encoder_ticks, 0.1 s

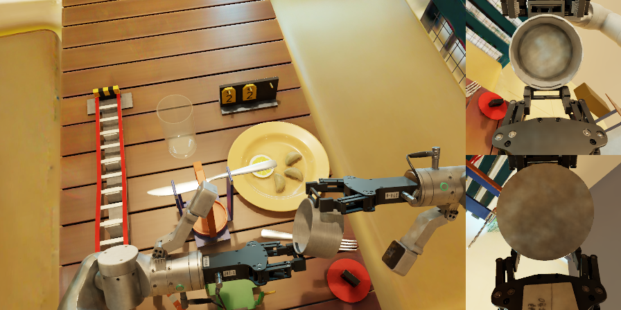R joints 81 77 -109 -110 -73 -12 -55, 326 -95 267, 8 100 2, -69 4 72, 66. L joints 2 31 21 -114 -57 48 -50, 262 -40 202, -5 -100 1, -70 4 72, 39. Camera 113 78 809, 49 -9 -87, -18 -98 0
2974,2927,808,794,1215,1917,1418,66,2070,2395,2284,748,1403,2600,1480,39

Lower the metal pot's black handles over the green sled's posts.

2975,2938,807,807,1209,1904,1395,67,2058,2412,2281,749,1409,2606,1464,26
